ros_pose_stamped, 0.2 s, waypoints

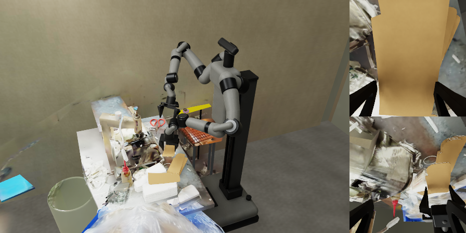R 344 -64 227, 36 39 -85, -73 68 0, 89. L 391 120 129, 0 -1 -100, -90 43 0, 67. Camera 812 1451 1320, -27 -78 -56, -95 32 0
right_pose: {position: {x: 0.3442, y: -0.0640, z: 0.2271}, orientation: {x: -0.383, y: 0.882, z: 0.110, w: 0.250}}
right_gripper: {position: 0.0891}
left_pose: {position: {x: 0.3914, y: 0.1198, z: 0.1290}, orientation: {x: 0.533, y: -0.846, z: 0.002, w: 0.002}}
left_gripper: {position: 0.0672}

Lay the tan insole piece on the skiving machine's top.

right_pose: {position: {x: 0.3448, y: -0.0522, z: 0.2218}, orientation: {x: -0.387, y: 0.881, z: 0.106, w: 0.249}}
left_pose: {position: {x: 0.4088, y: 0.1097, z: 0.1470}, orientation: {x: 0.528, y: -0.849, z: 0.012, w: -0.007}}
left_gripper: {position: 0.0604}
